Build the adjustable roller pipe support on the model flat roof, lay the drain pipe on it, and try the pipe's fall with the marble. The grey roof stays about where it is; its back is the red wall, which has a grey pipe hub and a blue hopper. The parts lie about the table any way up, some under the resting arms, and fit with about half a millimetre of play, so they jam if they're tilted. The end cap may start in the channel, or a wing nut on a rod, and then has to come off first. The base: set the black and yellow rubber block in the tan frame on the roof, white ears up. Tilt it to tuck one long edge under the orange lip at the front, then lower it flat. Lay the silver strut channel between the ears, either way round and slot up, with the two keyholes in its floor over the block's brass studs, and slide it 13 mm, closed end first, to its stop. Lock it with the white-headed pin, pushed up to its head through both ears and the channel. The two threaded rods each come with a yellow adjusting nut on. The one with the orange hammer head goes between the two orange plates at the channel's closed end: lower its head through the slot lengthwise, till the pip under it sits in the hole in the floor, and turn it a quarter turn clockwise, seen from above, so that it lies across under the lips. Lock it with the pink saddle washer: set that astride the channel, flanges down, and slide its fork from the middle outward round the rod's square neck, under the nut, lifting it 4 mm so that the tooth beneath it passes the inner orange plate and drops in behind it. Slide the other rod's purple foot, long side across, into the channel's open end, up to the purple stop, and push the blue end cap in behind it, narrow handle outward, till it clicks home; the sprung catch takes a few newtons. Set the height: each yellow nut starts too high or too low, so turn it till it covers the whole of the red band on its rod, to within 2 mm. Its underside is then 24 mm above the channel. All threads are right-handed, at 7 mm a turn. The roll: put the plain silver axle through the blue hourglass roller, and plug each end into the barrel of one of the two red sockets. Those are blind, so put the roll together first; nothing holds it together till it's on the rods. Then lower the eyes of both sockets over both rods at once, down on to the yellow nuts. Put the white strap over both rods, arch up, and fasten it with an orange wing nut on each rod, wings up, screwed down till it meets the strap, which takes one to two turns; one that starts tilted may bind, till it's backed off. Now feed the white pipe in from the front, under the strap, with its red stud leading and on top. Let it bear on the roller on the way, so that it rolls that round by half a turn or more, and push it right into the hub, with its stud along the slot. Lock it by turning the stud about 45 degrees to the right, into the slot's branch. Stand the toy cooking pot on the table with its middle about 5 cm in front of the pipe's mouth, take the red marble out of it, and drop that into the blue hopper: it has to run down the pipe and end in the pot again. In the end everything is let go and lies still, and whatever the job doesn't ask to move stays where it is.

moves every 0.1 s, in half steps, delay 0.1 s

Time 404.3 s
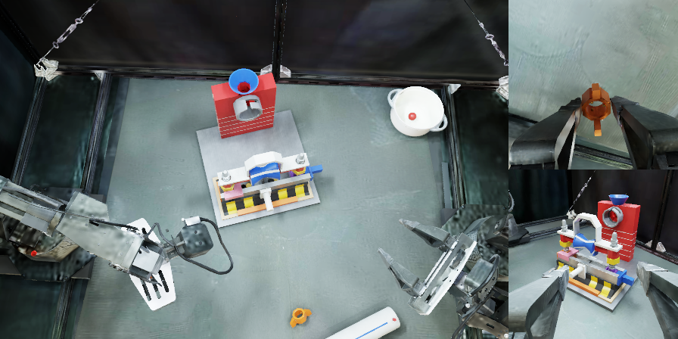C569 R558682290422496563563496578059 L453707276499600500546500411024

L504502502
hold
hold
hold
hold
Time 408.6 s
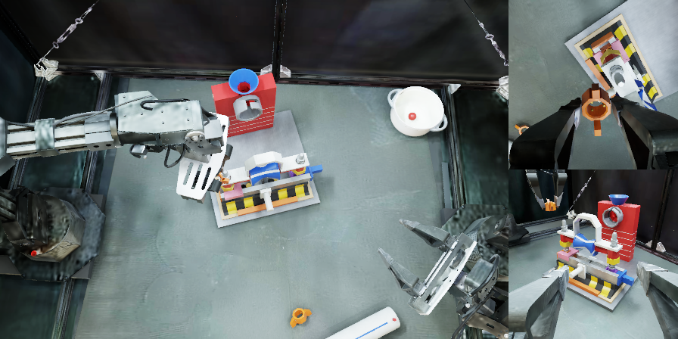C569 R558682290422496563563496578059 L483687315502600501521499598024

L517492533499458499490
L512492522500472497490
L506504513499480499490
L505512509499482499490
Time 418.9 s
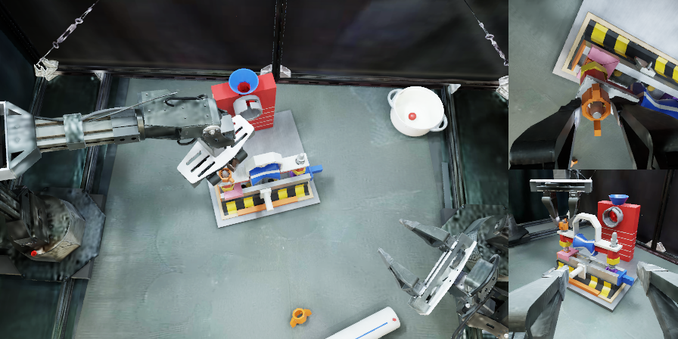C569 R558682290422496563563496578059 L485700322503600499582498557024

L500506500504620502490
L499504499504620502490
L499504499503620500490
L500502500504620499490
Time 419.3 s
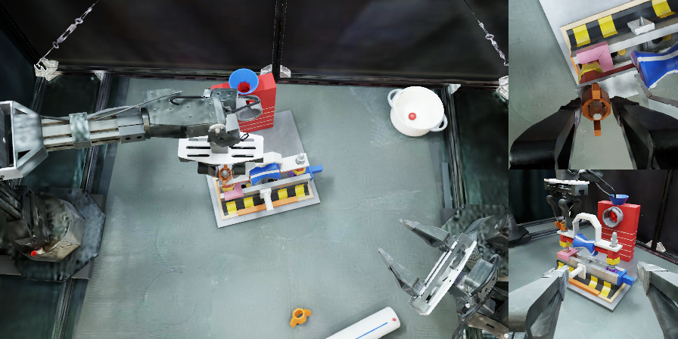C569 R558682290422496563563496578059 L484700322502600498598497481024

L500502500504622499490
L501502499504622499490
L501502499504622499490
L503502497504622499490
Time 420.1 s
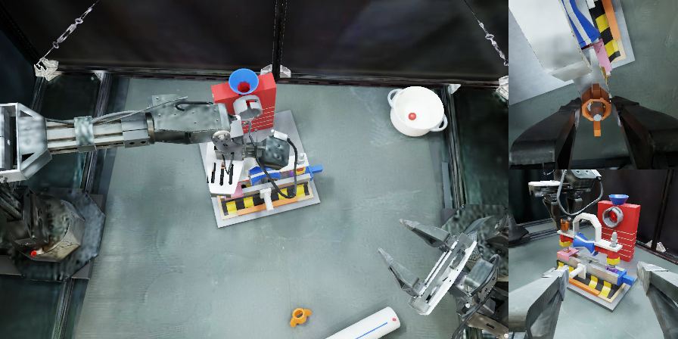C569 R558682290422496563563496578059 L485701324501600499478499402024

L502502496503622497490
L499506496503622497490
L497502497503620497490
L497502497503620497490
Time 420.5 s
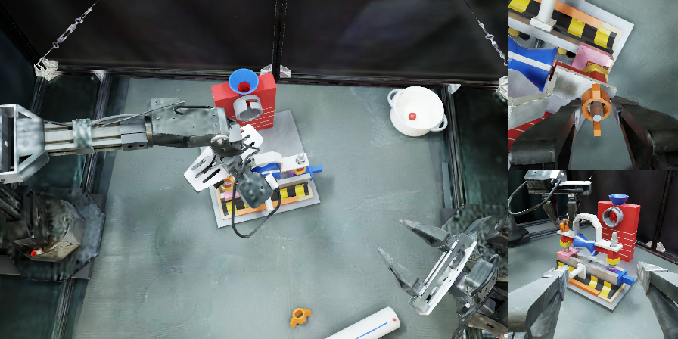C569 R558682290422496563563496578059 L486701324501600500420501440024

L497502497503622497490
L497500497503622497490
L497500497503620497490
L497500500503618497490
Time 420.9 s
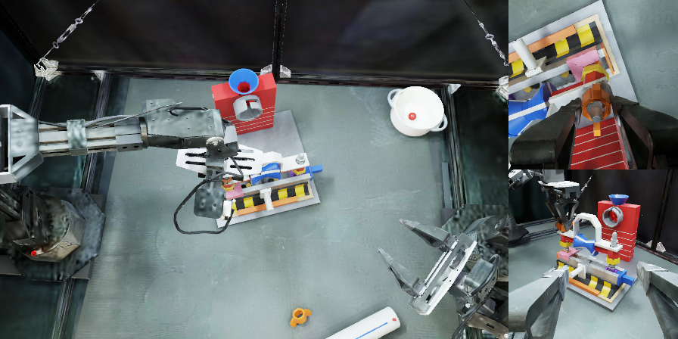C569 R558682290422496563563496578059 L487701323502600500404501527024

L497500500503620497490
L496500498503620497490
L496500498503620497490
L496498498501574499490
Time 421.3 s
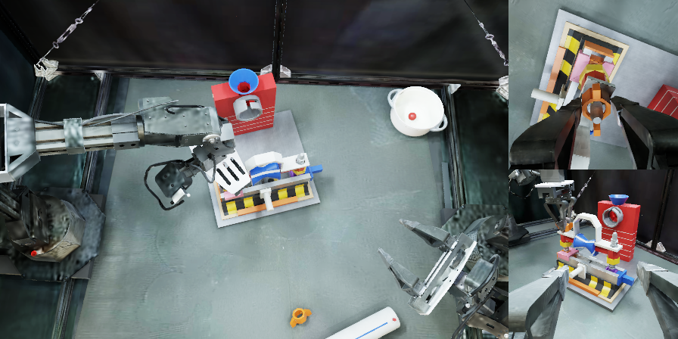C569 R558682290422496563563496578059 L487701322502600500453501588024

L496498498500528500490
L496502498
L497504497
L500500500
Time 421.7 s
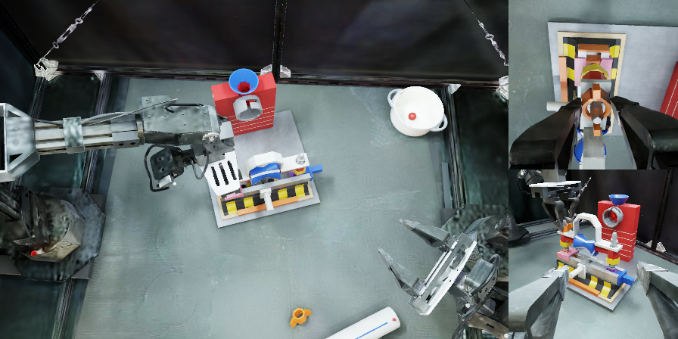C569 R558682290422496563563496578059 L487702322503600500464501593024

L500500500
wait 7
L501500501500500500514
L500500500501500499513
L500500500500500500511
hold
hold
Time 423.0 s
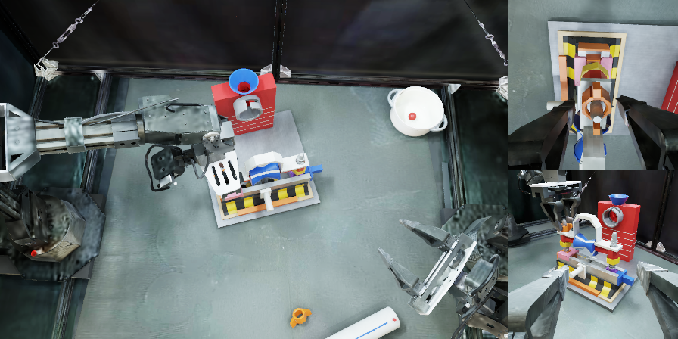C569 R558682290422496563563496578059 L487702322503600500464501593036

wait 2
L499460499
L497420497
L499430499499456499500
L499458499500410497500
L500484497499386499500
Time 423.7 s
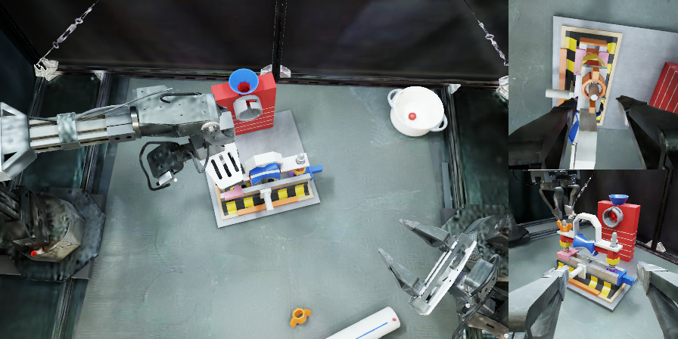C569 R558682290422496563563496578059 L486693323501600500440501580036

L502488496499382499500
L503490492499382499500
L505490493499382499500
L505494493497384500500
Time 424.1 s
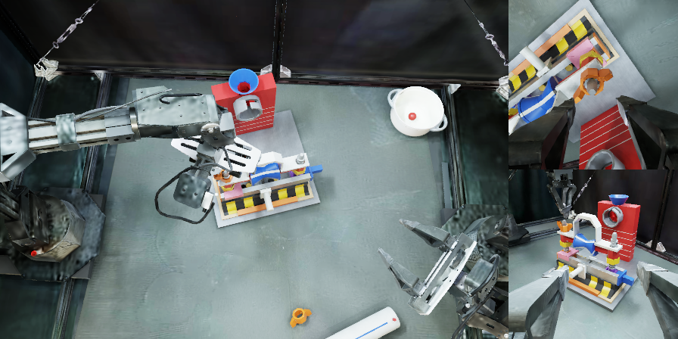C569 R558682290422496563563496578059 L486692324502600500403501522036

L504496496497384500500
L504496496497382500500
L506496492497382500500
L506498495497382500500
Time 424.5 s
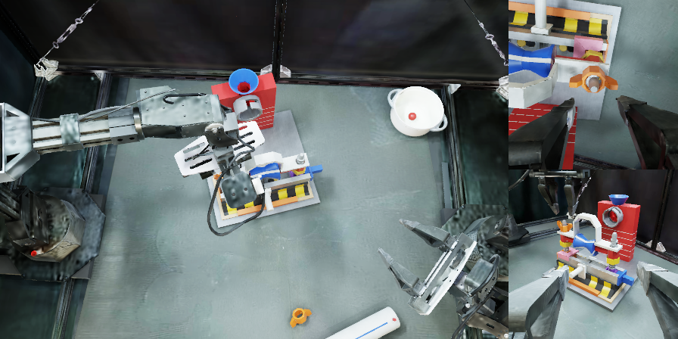C569 R558682290422496563563496578059 L485692325501600500421501439036

L505500493497382500500
L507496493499382499500
L507496496499382499500
L506496497499382499500
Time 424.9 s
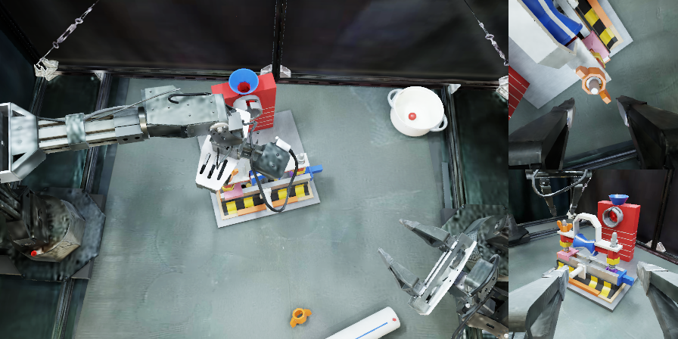C569 R558682290422496563563496578059 L484692324500600500487500401036

L506496500497382500500
L506504500499426499500
L506512503500470497500
L504524502500494497500
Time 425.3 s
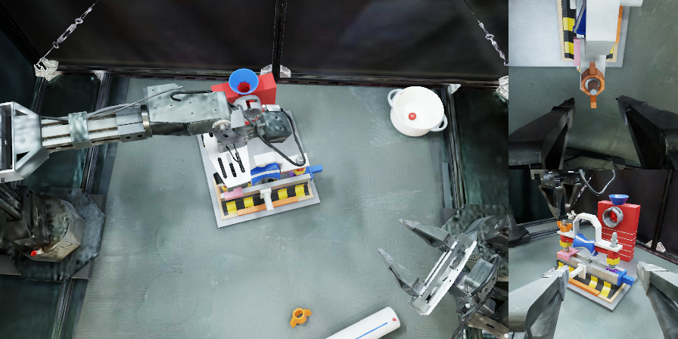C569 R558682290422496563563496578059 L485692323501600499537499407036

L500532500
L499530501
L499522501
L499520501
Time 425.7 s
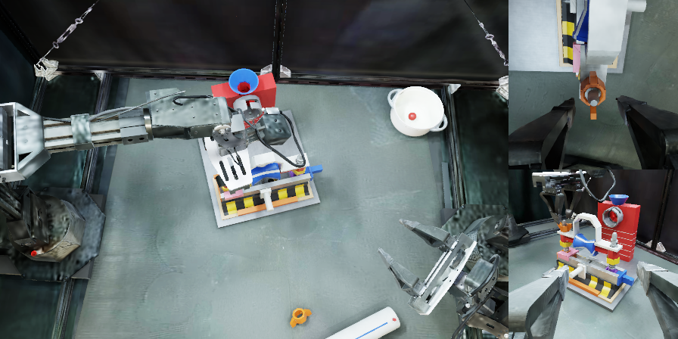C569 R558682290422496563563496578059 L485696323502600499537499407036

L499520501
L499522501
L499522501
L499518501
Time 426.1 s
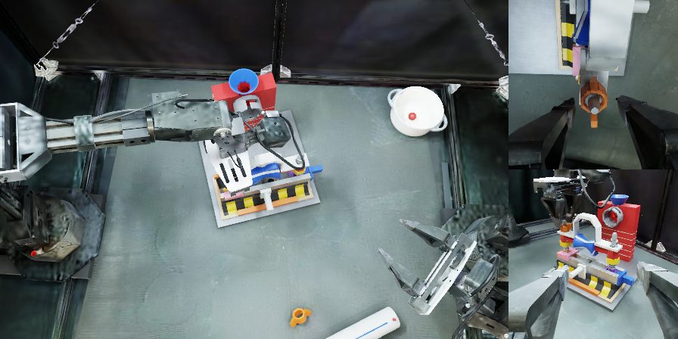C569 R558682290422496563563496578059 L485699323502600499537498407036

L499512501
L499508501
L499506501
L499504501
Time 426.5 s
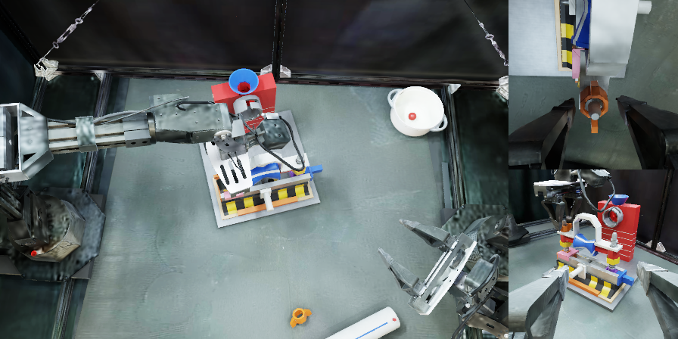C569 R558682290422496563563496578059 L485701323502600499537498407036

L499504501
L499504501
hold
hold
hold
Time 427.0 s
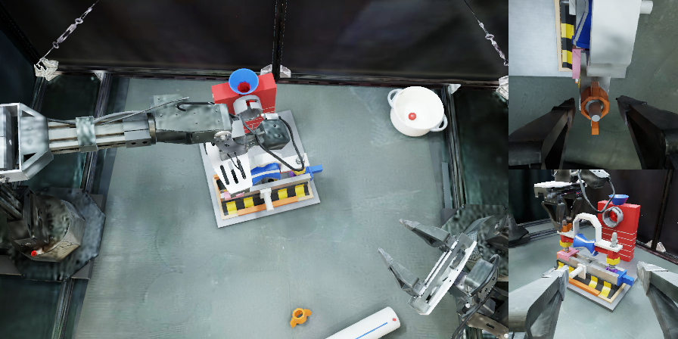C569 R558682290422496563563496578059 L485701323502600499537498407036

hold
L500498500500500500463
L500498500500500500463
L500498500500500500476
L500498500500500500476
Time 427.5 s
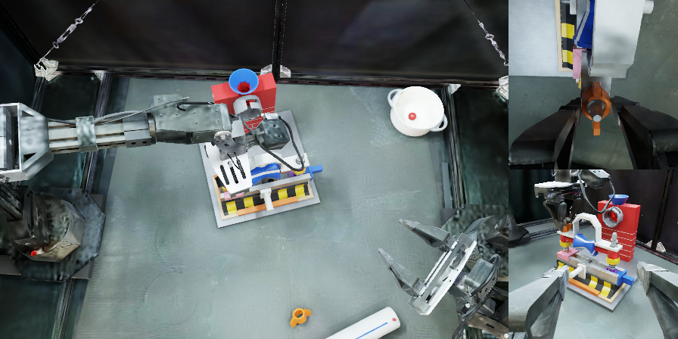C569 R558682290422496563563496578059 L484701323501600499538499407025

L501498499500500500476
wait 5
L501500501501534499490
L501500501501568499490
L503500500501586499490
L501500499501590499490
L500500497503592497490
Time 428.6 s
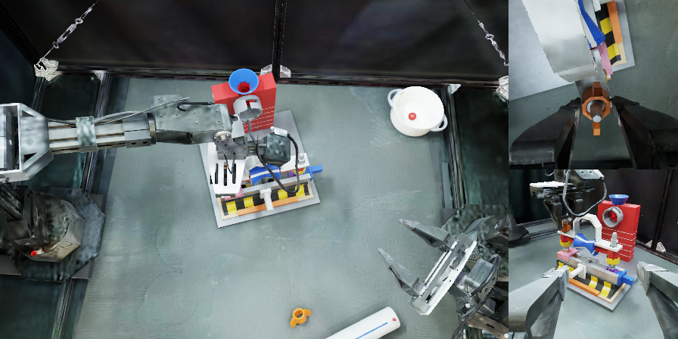C569 R558682290422496563563496578059 L485701324501600499490499401025

L499502499503590497490
L499500499503576497490
L499500499501560499490
L499500499501552499490
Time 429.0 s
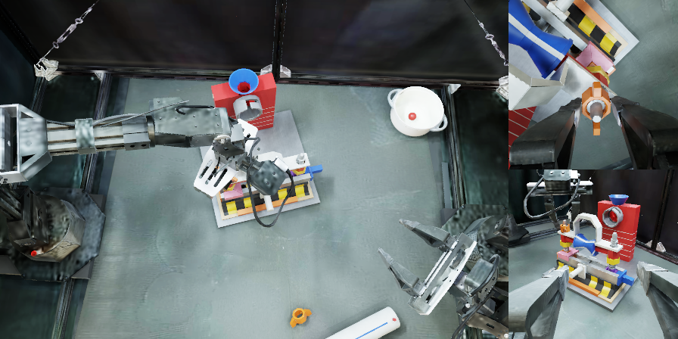C569 R558682290422496563563496578059 L486701324501600499444500417025

L496500498501552499490
L496500498501552499490
L496500498501550499490
L496498498501550499490
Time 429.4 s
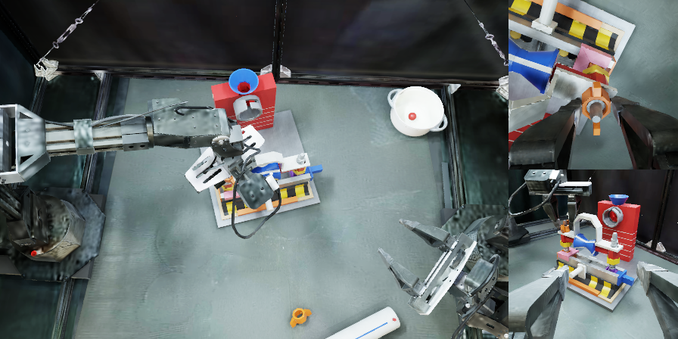C569 R558682290422496563563496578059 L486701324501600500420501440025

L497500497501552499490
L497500497501552499490
L496498498501552499490
L497500500501550499490
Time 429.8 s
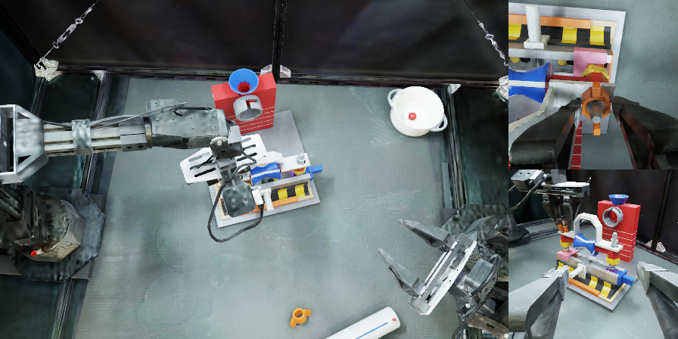C569 R558682290422496563563496578059 L487701324501600500405501469024

L497500497501550499490
L499498499501552499490
L497500500501552499490
L497500500500552497490
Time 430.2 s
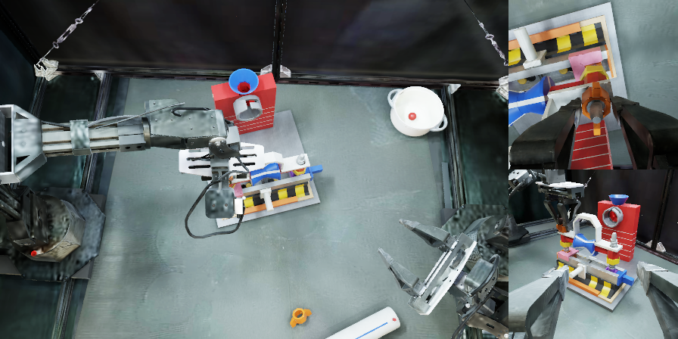C569 R558682290422496563563496578059 L487702324501600500400501500024

L497500500502552496490
L499500499502550496490
L499500499501550499490
L499500499501552499490
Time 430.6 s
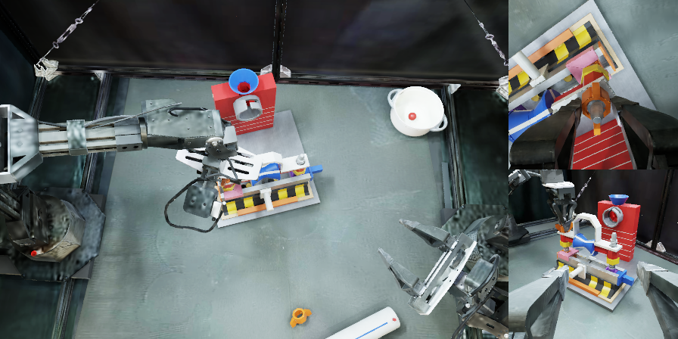C569 R558682290422496563563496578059 L487702323501600500404501528024

L499498499500552497490
L500500497500552497490
L500500500500500500490
L500500500500500500490
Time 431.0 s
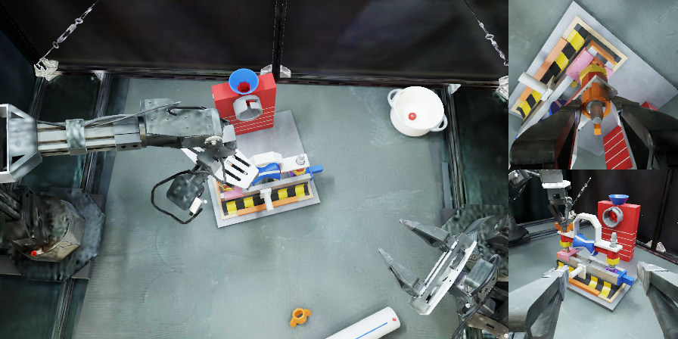C569 R558682290422496563563496578059 L487702323501600500415501552024

hold
L500498500500506500490
L501500501
hold
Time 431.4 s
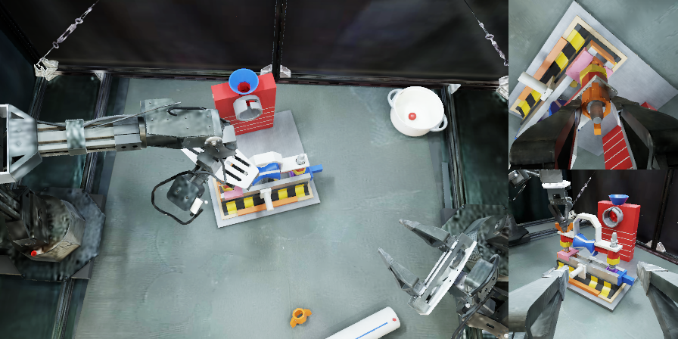C569 R558682290422496563563496578059 L487702323501600501415501553024

L500500500500502500514
L500500500500502500513
L500500500500502500511
hold
hold
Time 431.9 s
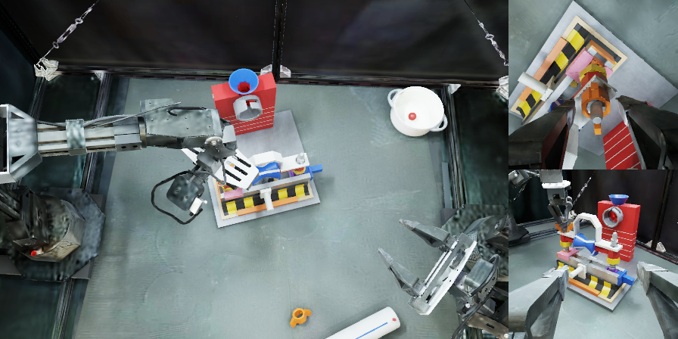C569 R558682290422496563563496578059 L487702323501600501416501554036

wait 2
L500462500
L500422500
L499436501500454500500
L497462500499410499500
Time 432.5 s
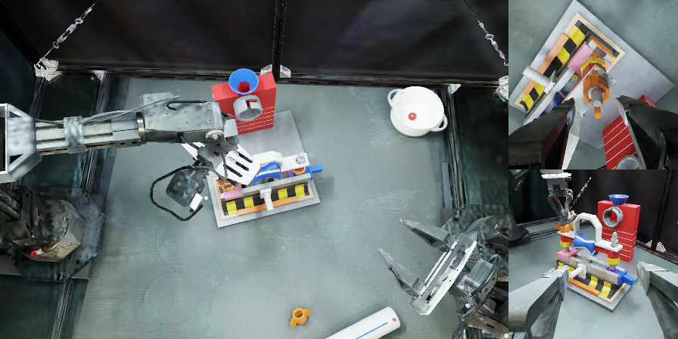C569 R558682290422496563563496578059 L487694324500600501411500546036

L499486499499386499500
L500490497499382499500
L502494496497382500500
L500498494499382501500
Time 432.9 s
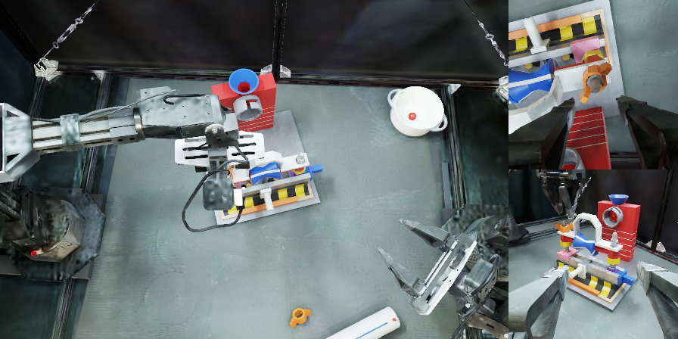C569 R558682290422496563563496578059 L486692325501600501404501471036

L500500494499382501500
L502500496499382501500
L504500496499384501500
L503500497499382501500
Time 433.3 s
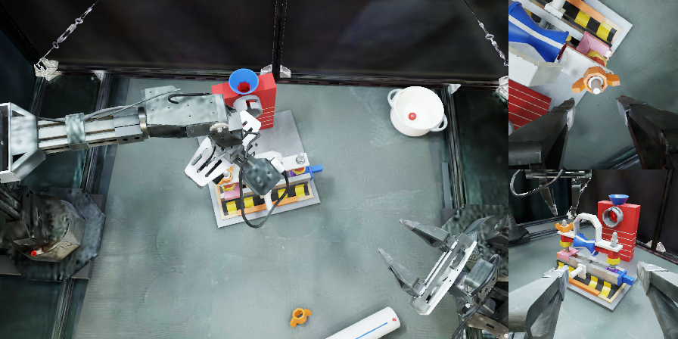C569 R558682290422496563563496578059 L485692325500600500453500412036

L503500497497382500500
L501498499497382500500
L501498501500380500500
L503498503500380500500
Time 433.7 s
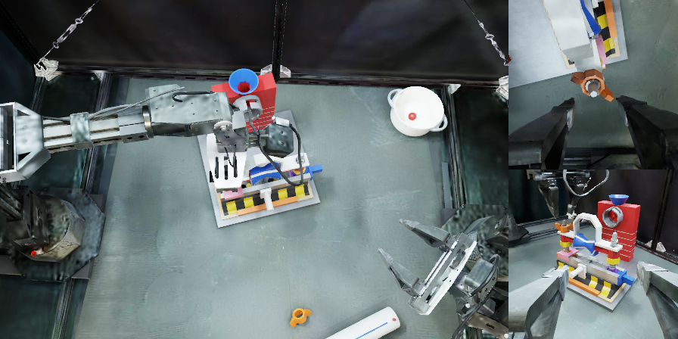C569 R558682290422496563563496578059 L485692323500600499528499404036

L501498504500380500500
L501498507500380500500
L501508504500426500500
L498514504500470500500
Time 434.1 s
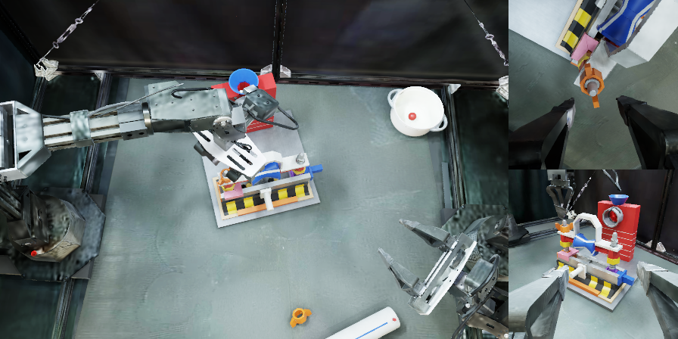C569 R558682290422496563563496578059 L485692323501600499583498444036

L497526503501494501500
L496532504
L494532503
L494524503
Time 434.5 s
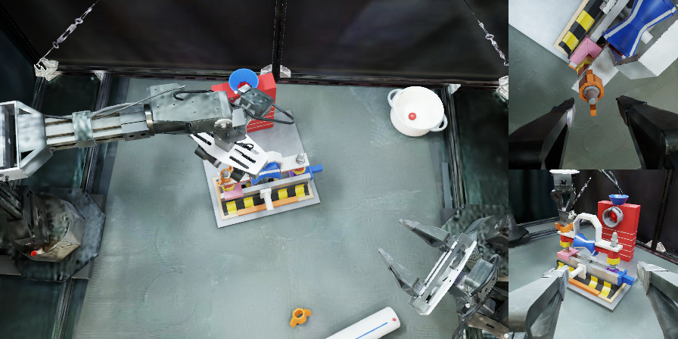C569 R558682290422496563563496578059 L485696323502600498584498446036

L494522503
L494524503
L496524501
L496524501
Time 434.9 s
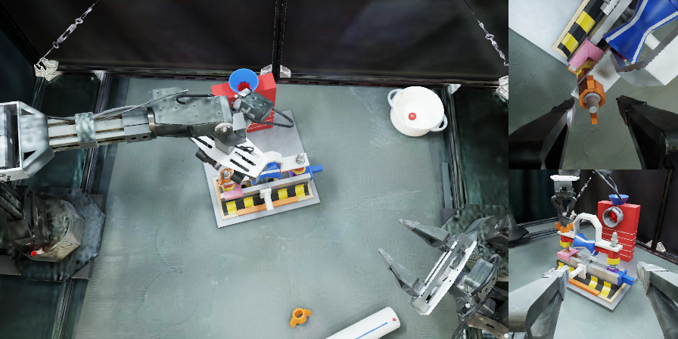C569 R558682290422496563563496578059 L485699323502600498584498446036

L496522501
L494516503
L494510503
L493508501
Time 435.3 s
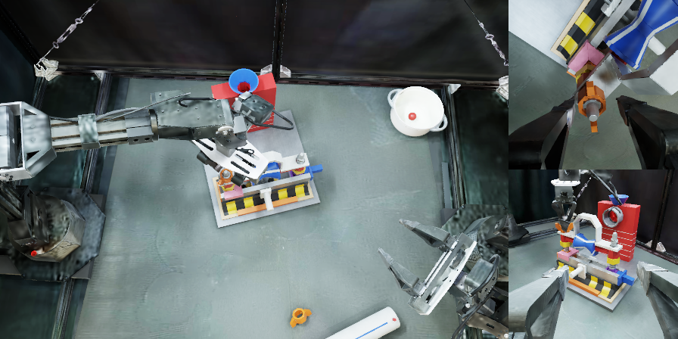C569 R558682290422496563563496578059 L485701323502600498584498446036

L493508501
L493508501
L494506503
L496504501
hold
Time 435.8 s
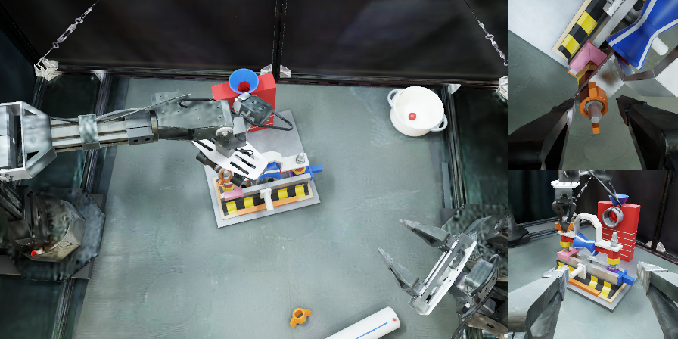C569 R558682290422496563563496578059 L485701323501600499584499446036

hold
hold
hold
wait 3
L500498500499500499463
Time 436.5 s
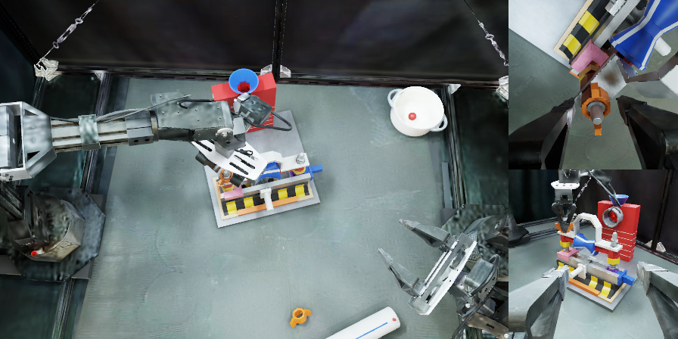C569 R558682290422496563563496578059 L485702323500600499584499446036

L500498500499500499463
L500498500500500500476
L501498501500500500476
L500498500501500499476
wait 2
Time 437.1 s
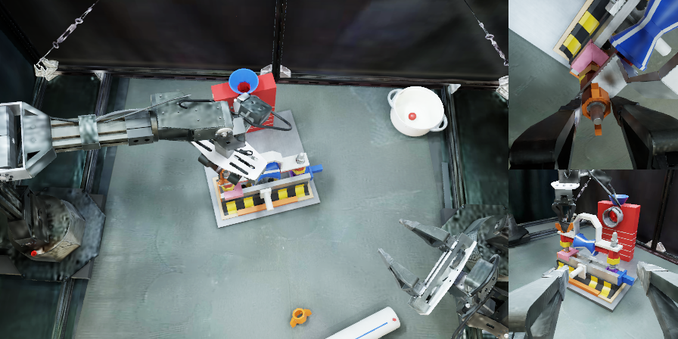C569 R558682290422496563563496578059 L485702323501600499584499446024

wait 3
L500498500500518500490
L501498501500538500490
L501500501500548500490
L500500500500500500490
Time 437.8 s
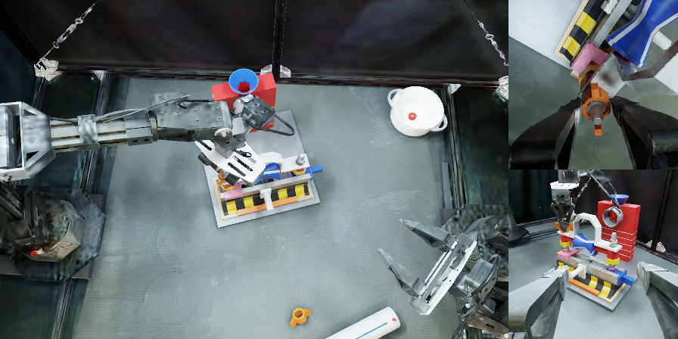C569 R558682290422496563563496578059 L484702323501600499577499436024

L500500500500500500490
hold
L499502499500506500490
hold
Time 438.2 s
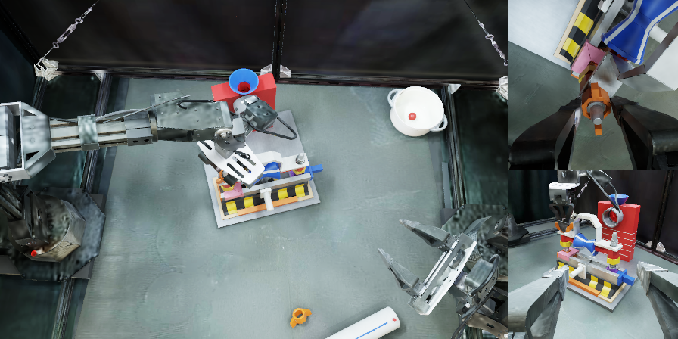C569 R558682290422496563563496578059 L484702323501600499575499434024

hold
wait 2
L500500500499502501514
L500500500500502500513
L501500499500500500511
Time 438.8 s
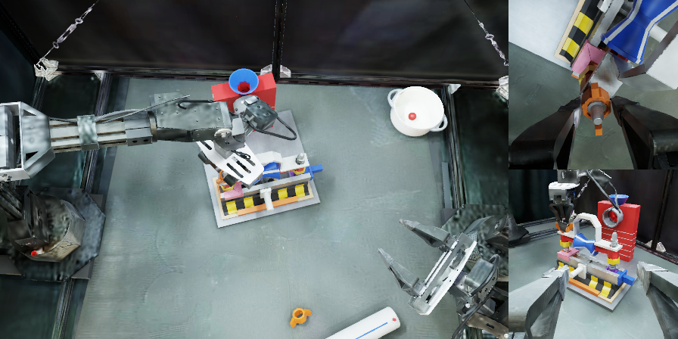C569 R558682290422496563563496578059 L484702323501600499574499433035

hold
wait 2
L503462497499502499500
L505426493500504497500
L516420482500514497500
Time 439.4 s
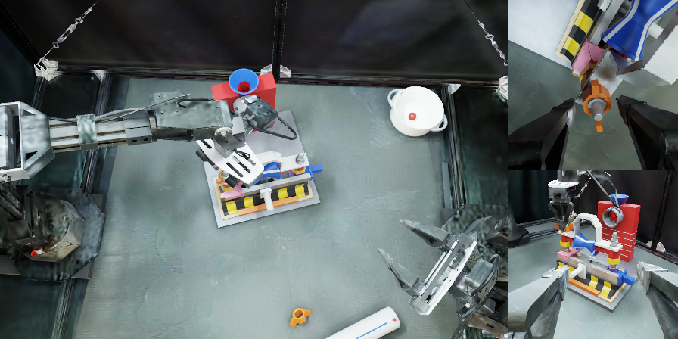C569 R558682290422496563563496578059 L484697323500600499574499433036

L528432472500522497500
L538462455499532499500
L544486447500538500500
L541504444500542500507
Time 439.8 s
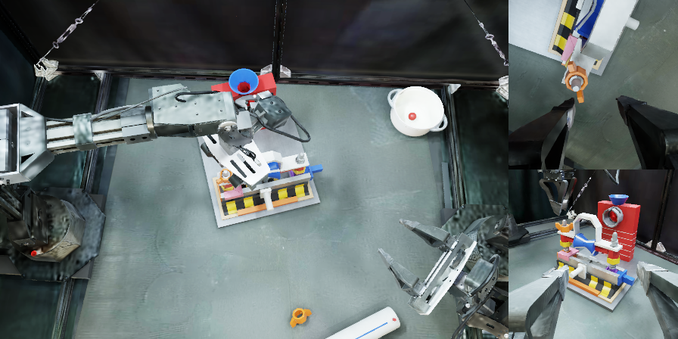C569 R558682290422496563563496578059 L490688318502600499562498422036

L538512441500544500507
L538518441499542501506
L540522442499542499500
L540526440499544499505
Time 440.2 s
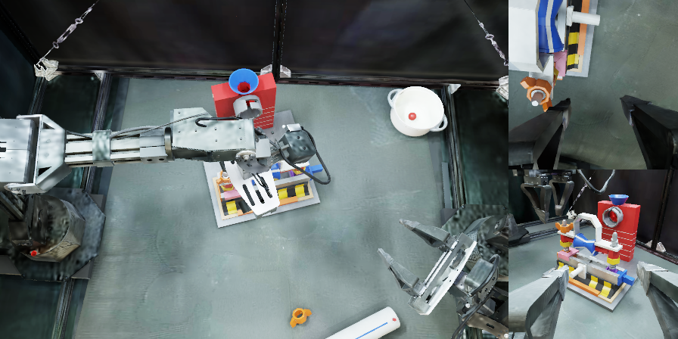C569 R558682290422496563563496578059 L495690309501600499542498409044

L538530438497544497500
L538534438497544497500
L540534440497544497500
L538536438497544497505
